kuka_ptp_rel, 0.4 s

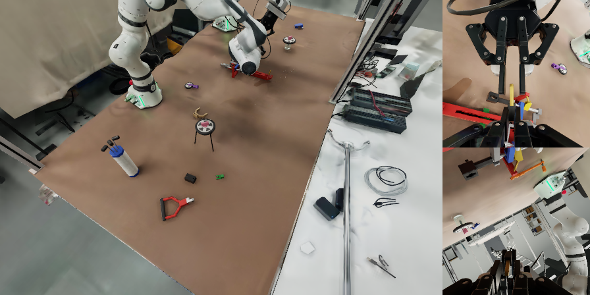R joints 17 27 10 -113 89 107 68, 451 -14 234, -29 94 -16, -87 -19 45, 22. L joints -7 20 -34 -112 -43 133 61, 440 27 230, -25 -64 -73, -87 -19 46, 10. Camera 855 -1124 852, -29 49 -82, 87 49 -2

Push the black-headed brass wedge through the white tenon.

R: PTP_REL {A1 0.01, A2 0.18, A3 0.01, A4 0.31, A5 -0.12, A6 -0.11, A7 -0.01}
R: GRIP(0.3)
L: GRIP(0.0)
